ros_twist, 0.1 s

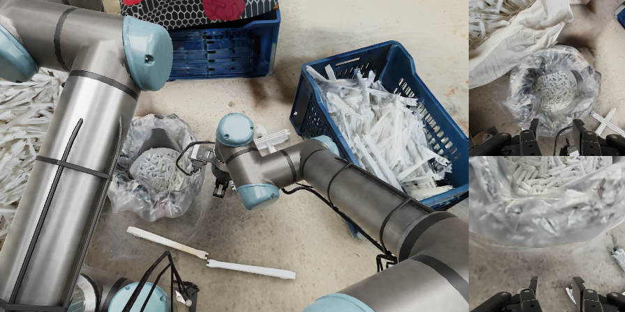R 346 105 82, 3 12 -99, 98 -18 1, 44. L 373 300 413, 0 0 -100, 83 -56 0, 44. Camera -31 46 963, 47 3 -88, 6 -100 0

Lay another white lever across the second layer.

right_twist: {linear: {x: -0.232, y: 0.102, z: -0.051}, angular: {x: 0.00, y: 0.00, z: 0.00}}
right_gripper: {position: 0.044}
left_twist: {linear: {x: 0.000, y: 0.000, z: 0.000}, angular: {x: 0.00, y: 0.00, z: 0.00}}
left_gripper: {position: 0.044}
